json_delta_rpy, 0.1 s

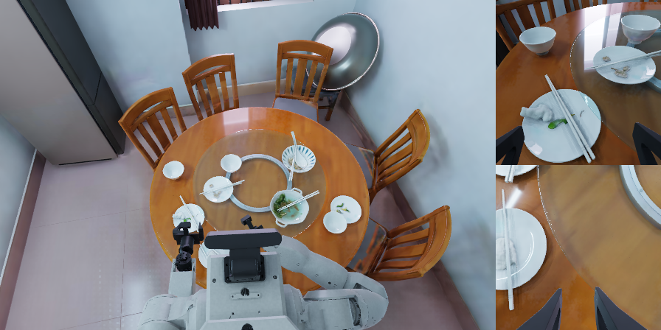R 387 -29 170, 44 36 -82, 55 -83 -6, 27. L 448 243 180, 93 0 -37, -1 -100 -2, 89. Camera -82 3 1459, 56 -3 -83, -6 -100 0

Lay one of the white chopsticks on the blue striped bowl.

{"right": {"position": {"x": -4.0, "y": 11.2, "z": -2.0}, "rotation": {"roll": 0.2, "pitch": -0.5, "yaw": 1.1}}}
